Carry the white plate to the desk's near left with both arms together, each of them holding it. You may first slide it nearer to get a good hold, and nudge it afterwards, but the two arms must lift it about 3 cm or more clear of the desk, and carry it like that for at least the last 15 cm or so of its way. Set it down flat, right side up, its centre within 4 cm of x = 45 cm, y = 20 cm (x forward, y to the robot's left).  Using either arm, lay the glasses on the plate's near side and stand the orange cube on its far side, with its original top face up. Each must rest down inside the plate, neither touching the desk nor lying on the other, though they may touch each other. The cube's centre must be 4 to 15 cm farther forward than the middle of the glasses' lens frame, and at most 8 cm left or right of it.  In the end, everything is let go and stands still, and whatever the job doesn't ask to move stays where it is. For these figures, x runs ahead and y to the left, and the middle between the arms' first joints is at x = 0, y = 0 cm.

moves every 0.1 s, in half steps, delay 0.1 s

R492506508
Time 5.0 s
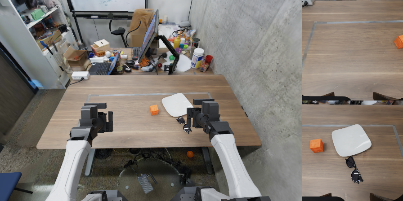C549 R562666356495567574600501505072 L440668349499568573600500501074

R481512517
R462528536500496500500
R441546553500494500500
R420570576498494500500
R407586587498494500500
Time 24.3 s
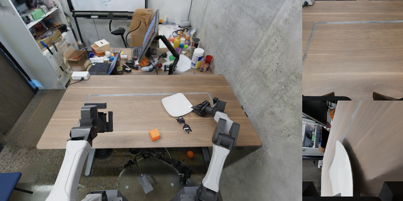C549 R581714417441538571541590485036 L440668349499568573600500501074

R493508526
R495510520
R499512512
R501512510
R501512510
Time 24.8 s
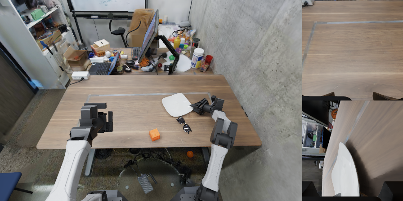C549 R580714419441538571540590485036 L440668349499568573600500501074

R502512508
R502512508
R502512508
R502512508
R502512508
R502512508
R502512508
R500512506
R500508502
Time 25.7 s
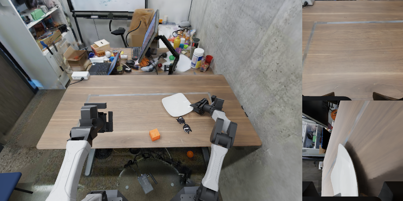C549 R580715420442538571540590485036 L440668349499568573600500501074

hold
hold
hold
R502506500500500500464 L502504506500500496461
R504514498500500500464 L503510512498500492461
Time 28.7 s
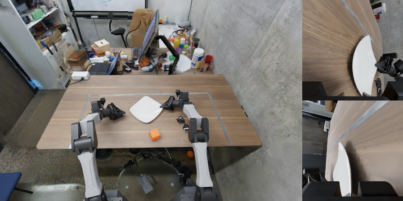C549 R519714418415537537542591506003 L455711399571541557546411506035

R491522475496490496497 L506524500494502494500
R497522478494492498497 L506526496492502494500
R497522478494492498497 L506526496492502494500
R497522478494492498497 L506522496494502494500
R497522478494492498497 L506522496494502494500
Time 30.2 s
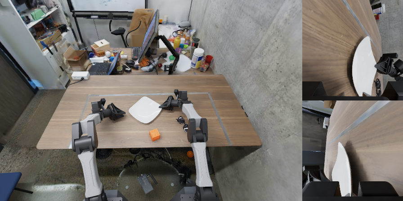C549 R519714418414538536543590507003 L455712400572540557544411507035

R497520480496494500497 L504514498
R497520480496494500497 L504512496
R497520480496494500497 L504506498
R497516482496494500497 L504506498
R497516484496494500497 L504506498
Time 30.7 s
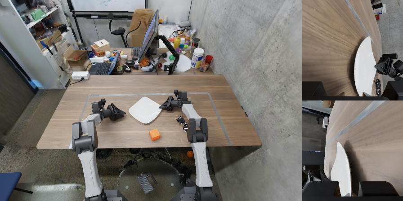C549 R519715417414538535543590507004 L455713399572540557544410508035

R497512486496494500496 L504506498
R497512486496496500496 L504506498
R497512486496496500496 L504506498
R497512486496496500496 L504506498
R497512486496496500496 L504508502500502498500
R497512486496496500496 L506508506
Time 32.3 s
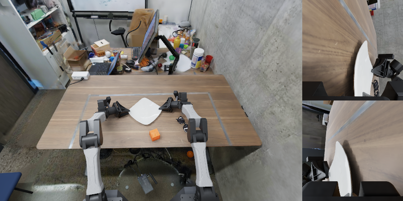C549 R518717415413538533542590508004 L465716408579533552538407501034

L521504525498494504500
L517504525498492504500
L509504523498492506500
L505504522500492506500
L499506518500492506500
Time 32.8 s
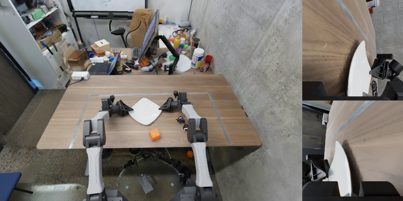C549 R518717415413538532542590507004 L469715411580532551537407501034

L495508514498492504500
L493510512498492504500
L493510512498492506500
L493508512500492506500
L493506512500492506500
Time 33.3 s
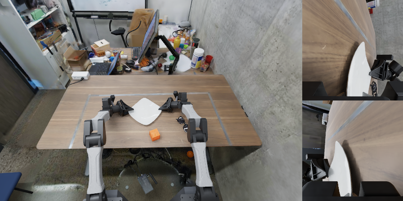C549 R518717415413538532542590507004 L469716411579533552537407502034

L493506512500492506500
L493506512500492506500
L493506512500492506500
L495506512500492506500
L495506512500494506500
L495504510500494504500
L496502508
L498504506
L498504506
L498504506
L498504506
L498504506
L498504506
L498504506
L498504506
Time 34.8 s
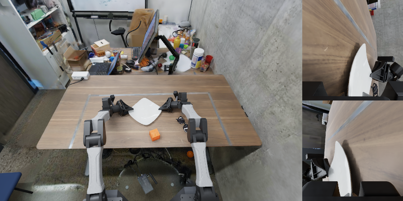C549 R518717415413538532542590507004 L469716412578534553538408502034

L498504504
hold
hold
hold
L496508500500500502465
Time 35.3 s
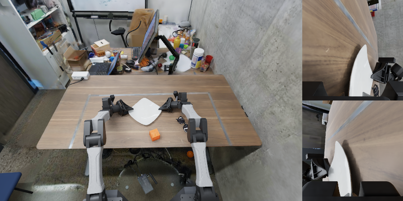C549 R518717415413538532542590507005 L468716412577534554539408503034

L494514500500500502465
L494514498500500500479
L498506496
L498508496
L498508496
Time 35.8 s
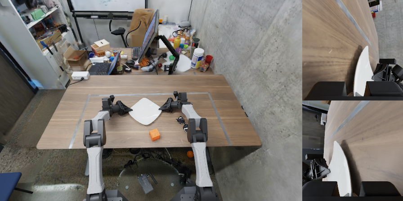C549 R519717415414539532543590505005 L468717413576535554540408503004

R498488500 L498500496
R498482500 L498492494
R496462498 L496472494
R494442498 L494454492
R486422491 L487432485
R479400487506496502495 L479412479
R459392478510494505495 L462402464502498500496
R442388469514492507495 L449394451506498500495
R422400456516490507495 L429406436510498503495
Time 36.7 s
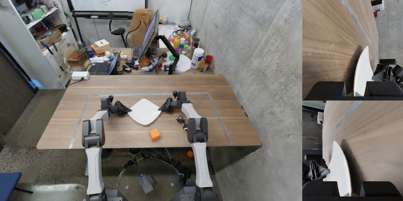C549 R514712409415544529546589499005 L463712407576537554538408510004

R409414451520490509495 L418422427514498503496
R403430449520490509494 L410436419514498503496
R401438446519490511494 L410442417516498503496
R403436451521490511494 L412442419518500505496
R405432451521490513494 L414438419520502505496
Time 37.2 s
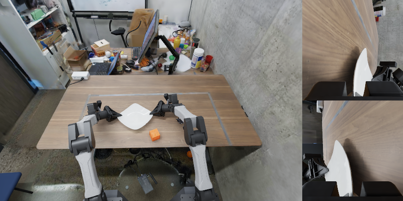C549 R496711395415546524548588500006 L445711391572539557537408516004

R404428453521490513494 L416434419522502505496
R407428451521492515494 L418434417522504505496
R414440455519492515494 L426446422522504503496
R424452460519492515494 L436458426520504503496
R443470475517494515493 L457480442520506503496
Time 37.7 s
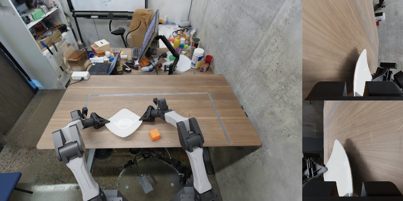C549 R480711384414546522548588504007 L429710379569538561537408516004

R461484484515494515493 L473492452518508503496
R478490499515496515493 L488498471520508503496
R488498507515496515493 L495506482518508501496
R493504512513496515493 L503512486518508499496
R495508516513498515493 L503516490516508499496
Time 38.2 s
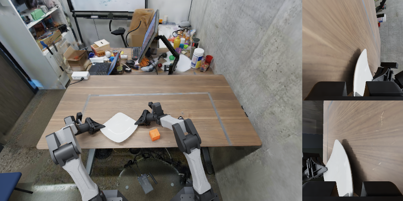C549 R475715379413545521547588506007 L424714374568539562539409514004

R495510516513498513493 L505516490514508499496
R495506514511498513493 L505512490514508499496
R495500516511496513493 L505508490512506499496
R497502514511496513493 L505508488510506499496
R497500512509496511493 L505508486508506496496
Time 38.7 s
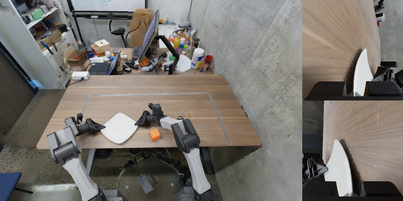C549 R475717380413543522546589508007 L424716375569536563539409510004

R497500510507496510493 L505508484506506496496
R499500510507498510493 L505508484504504496496
R499498510507498510493 L507506484504504498496
R499500510507498510493 L507506484
R499498510507496510493 L507506484
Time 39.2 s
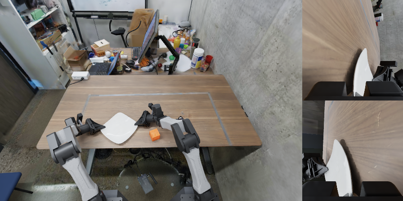C549 R475717380412543522546589508007 L424716375569535563539408508004

R499498510507496510493 L505506484
R499498510507496510493 L507506484
R499498510507498510493 L507506484
R499498510507498510493 L507506484
R499498510507496510493 L507506484
R499498510507496510493 L507506484
R499498510507496510494 L505504484
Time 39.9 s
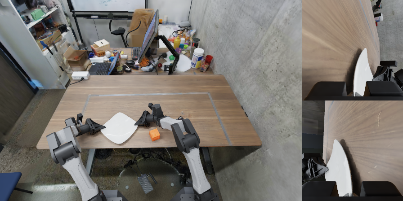C549 R475717380412543522545589508006 L424717375569535563539408507004

R499498510505498510494 L505504486
R499498510508498508494 L505502490
R499498510508498508494 L505502490
R499498510508498508494 L505502490
R499498510508498508494 L504502492
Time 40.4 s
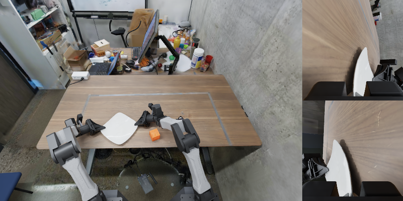C549 R475717380412543522545589509006 L424717374570534563540408505004

R499498510508498508494 L504500492
R499498510508498508494 L504500492
R499498510508498508494 L504500492
R499498510508498508494 L504500492496502496496
R499498510506498508494 L504502492
R499498510506498508494 L504500492496502496496
R499496510506498508494 L506502492494500496496
R499496510506498508494 L506502494494500496496
R501496510506498506494 L506502494494500496496
R501496510506500506494 L506502494494500496496
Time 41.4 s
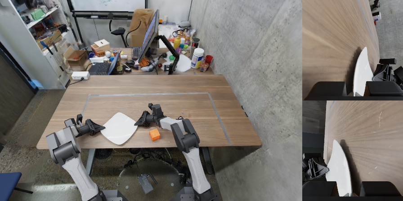C549 R474717380412541522544589510006 L424717374570534563540408505004

R501496510504500506494 L506502494494500496496
R501496510504500506494 L506502494494500496496
R502498504502500502516 L502500496498500498518
R500498498498500498516 L500500500500500500518
R500500498498500498515 L500500500500500500516
L496496506
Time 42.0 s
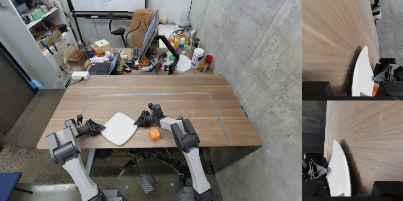C549 R474717380412541522544589510022 L424717373570534563539408506022

R508496500 L494494504
R514492501 L490492501
R524482501 L480486495
R536472502 L473480488
R548450507 L463466482
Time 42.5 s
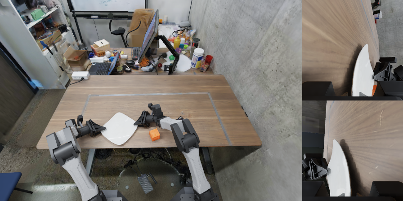C549 R474718380412542522544589510022 L425718371571534561538408506022

R554428507 L451454477506498504500
R563404514502502498500 L445434477508498504500
R565380518508500498500 L445416479510500505500
R579376512521500491540 L449398481512500507500
R592382505529498484540 L455386479514502505500
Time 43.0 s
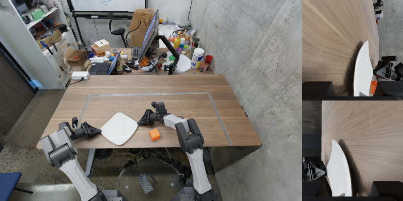C549 R483711380415548521550586507034 L417713365571536561538408510022

R623406493540498472534 L461386478514502505500
R651440482544502458512 L465388482516500505500
R674474470547504449500 L473402486514500505500
R684494466549504441500 L478414491514500505500
R686498466551504439500 L482428499516500507500
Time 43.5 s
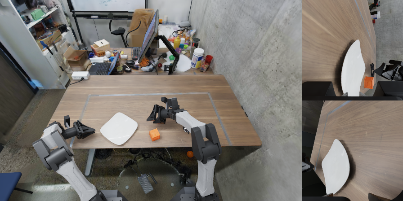C549 R508701375427559534568569526066 L413703361572535560537408510022

R686494470556502437500 L484440505516498507500
R686488474558502437500 L484446507516498509500
R686486476560502437500 L481446511518498509500
R683488478560500437500 L479448511518498509500
R681490484560500437500 L479448513517496511500
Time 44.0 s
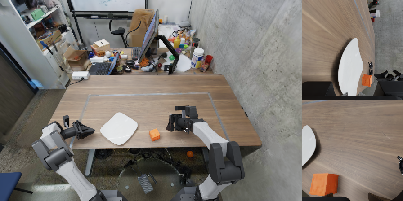C549 R545705362454571554588527539066 L413702360573535559536407511022

R662488497559500441500 L479448515517496511500
R642486504557498447500 L479450515517496511500
R607480514548498459500 L479450513518496509500
R583474523542498468500 L479450513518496509500
R552464529535498478500 L479450513518496509500
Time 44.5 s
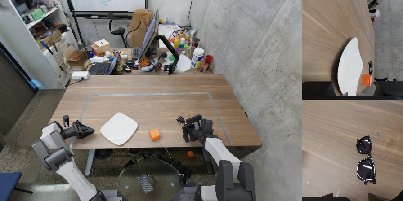C549 R566709358471569567590496543066 L413702360573535559536407511022

R535460528529500486500 L479450513518496509500
R525460525523500491500 L479450515518496509500
R521462523520502495500 L481454513516496509500
R519466519518504495500 L483460513514498509500
R519466519516504497500 L483466511514498509500
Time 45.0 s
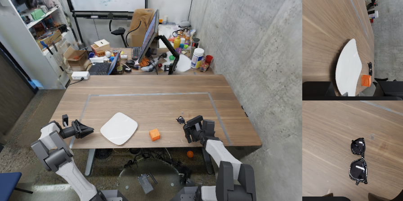C549 R567709359472567569589491544066 L413700360572534560537407509022

R519468517516504497500 L483466511512498507500
R519468517516504497500 L485468511512498507500
R517468515516504497500 L485468511512498507500
R517468515514504497500 L485470509512498507500
R517468515514504497500 L485468509512498507500
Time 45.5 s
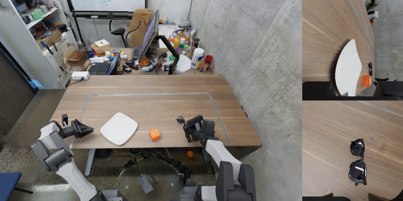C549 R567708359473566570589490544066 L412699360572534560537408508022

R517468515514504499500 L485470509512498507500
R517468515514504499500 L485470509512498507500
R517468515514504499500 L485470509512498507500
R517468515514504499500 L485470509512498507500
R517468515514504499500 L485468509512498507500
R513470515514502499500 L487472509510498507500
R507478512510502499500 L492476508508498504500
R502488508506500498500 L496484504506500502500
R500496504 L498488504
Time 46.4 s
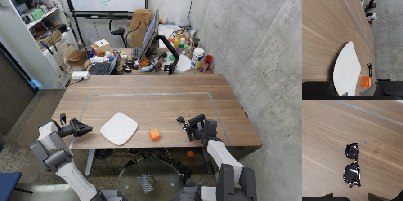C549 R569705361475563574590487542066 L411697361571534562539408506022

L498490504
L498490504
L498492504
L498492504
L498492504
R498502508 L498492504
R493506516 L498492504
R488516533500502500500 L498492504
R483528549 L498492502
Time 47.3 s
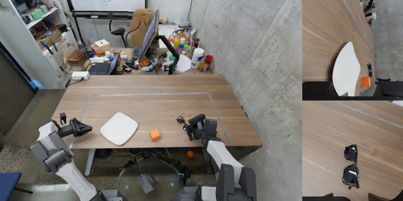C549 R569706363475562575590485542066 L411696361571533562539408505022

R479540557 L498494502
R478536565500506502500 L498496500
R485526561504506502500
R487522557506506502500
R492520544506506502500
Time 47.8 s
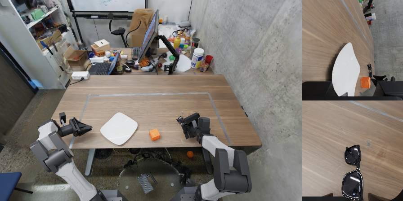C549 R566714370476564573590486542066 L411696362571533562539408504022

R494520536504506504500
R492518528502504504500
R493522522
R493520518
R491518514
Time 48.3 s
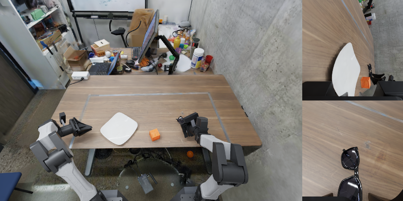C549 R566717373477562575590485540066 L411696361571533563540408504022

R491514510
R492514508
R492514506
R492516504
R492518504496502504500
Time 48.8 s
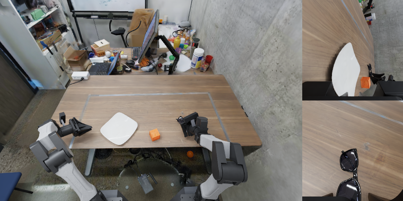C549 R566716374477561576590484540066 L411695361571533563539408504022

R492518504496502504500
R492518502494502504500
R492520500494502504500
R490520499492502504500
R490520499492502504500
R490520499492502504500
R492520500492502504500
R492520500492502504500
R494516500494502504500
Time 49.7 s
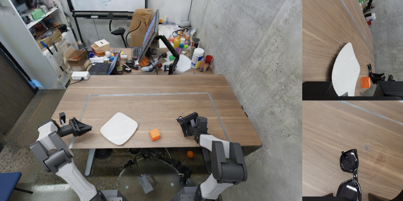C549 R566717374477561576590485540066 L411695361571533563539408504022

R494510502
R494508502
R494508502
R494508502
R494508502
R494508502
R496508502
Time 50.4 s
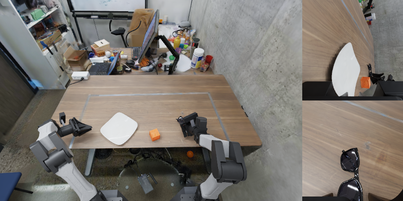C549 R566718374477562575591486540066 L411695361571533563539408504022

R498504504
hold
R500498504
hold
hold
R500498502500500500460
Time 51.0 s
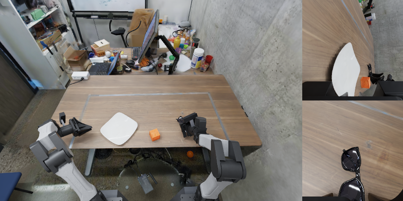C549 R565719374477562575591487539066 L411695361571533563539408504022

R500500500500500500460
R500500500500500500473
R500500500500500500485
R500500500500500500485
R500500500500500500485
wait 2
R498492500
R498484500
R496460500
R494436500500498500490
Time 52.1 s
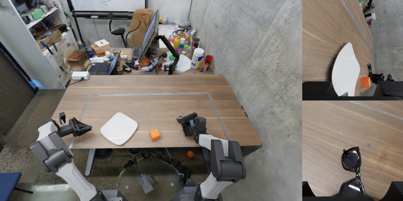C549 R565719374477563574591487539043 L411695361571533563539408504022

R480408497500492500490
R466386496502488502490
R432392492500478502490
R407412481494470504490
R376450469488458505490
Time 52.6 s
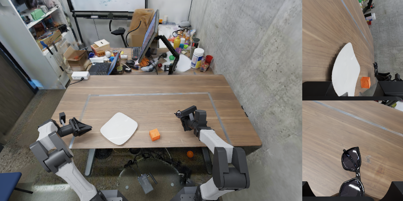C549 R554700377469561573586486548043 L411695361571533563539408504022

R358478462484450505490
R348492462484446507490
R342500467484442507490
R341506471484442505490
R343508469486442505490
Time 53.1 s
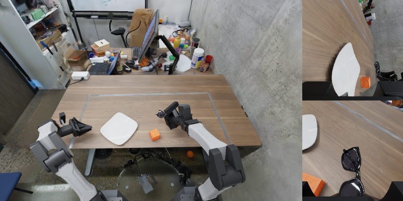C549 R526697374448564556569492572043 L411695361571533563539408504022

R345504469488442505490
R345500471488440507490
R345500473488440507490
R347500472488440507490
R350502466486440505490
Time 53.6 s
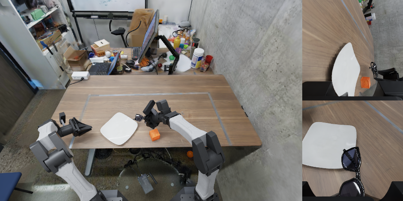C549 R492698373430564531539499592043 L411695361571533563539408504022

R352504462486438505490
R368520461486442503490
R386534460486448503490
R420554462484458501490
R444566465486466499490
